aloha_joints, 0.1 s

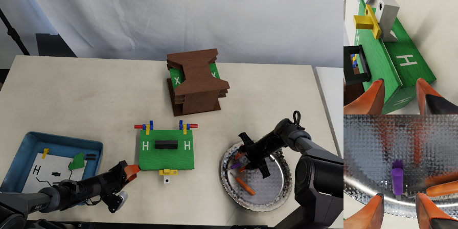R joints -16 110 -53 25 60 38, 255 -273 46, -17 39 -90, -92 -40 0, 35. L joints -23 88 -6 45 -49 70, 197 100 87, 45 -72 -53, -38 38 -84, 31. Camera 7 -12 878, 46 -1 -89, 3 -100 2
[-0.393, 1.529, -0.104, 0.791, -0.856, 1.219, 0.31, -0.277, 1.913, -0.922, 0.430, 1.039, 0.657, 0.35]

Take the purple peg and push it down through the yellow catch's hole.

[-0.453, 1.602, -0.141, 0.686, -0.892, 1.290, 0.31, -0.269, 1.979, -0.903, 0.458, 0.953, 0.609, 0.36]
